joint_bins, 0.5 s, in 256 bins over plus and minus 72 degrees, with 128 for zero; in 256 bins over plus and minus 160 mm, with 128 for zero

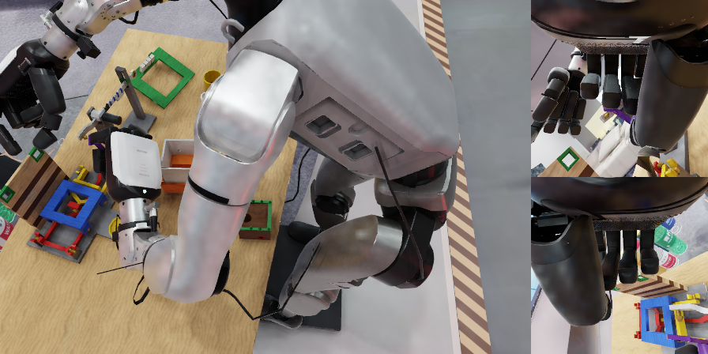R joints -107 -50 57 21 36 20 15, 375 83 365, -36 85 -38, 93 31 -20, 25, tips 6 96 210, -10 166 199, -14 79 131, -32 79 122, -51 87 115. L joints -60 45 -56 30 87 25 69, 297 20 274, 55 -37 -75, 11 92 -38, 14, tips -58 -101 196, -69 -159 185, -50 -79 119, -66 -78 108, -83 -83 96. Camera -54 359 879, 8 -48 -87, -99 -17 0

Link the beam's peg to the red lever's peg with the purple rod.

128 128 128 128 128 128 128 70 128 128 128 128 128 128 128 128 128 128 128 128 128 128 128 127 125 128 133 128 128 131 0 128 128 128 128 128 128 128 128 128 128 128 128 128 128 128
